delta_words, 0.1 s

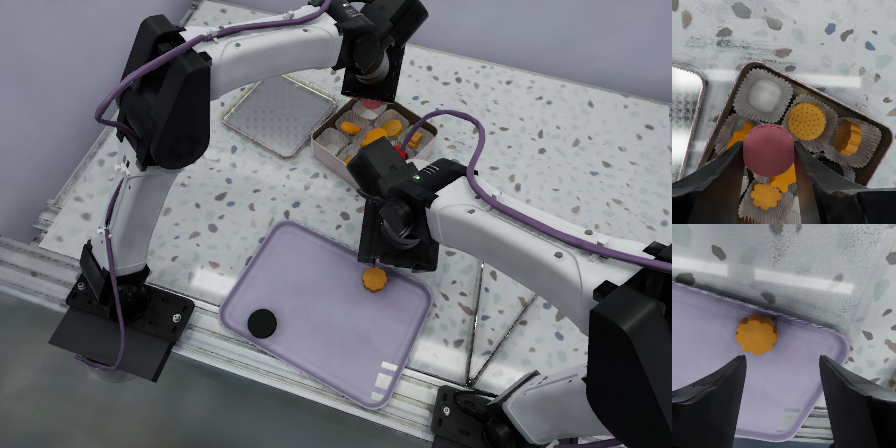R 91 645 260, 6 96 29, 99 -1 -16, 57. L 65 608 566, 18 78 60, 97 -3 -25, 39. Camera 718, 0 89 45, 100 0 0

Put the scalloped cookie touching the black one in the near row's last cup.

R left 26 down 14 near 5 tipaway 3 cw 3 open 1 L right 2 down 14 away 37 ccw 9 tipleft 2 close 39
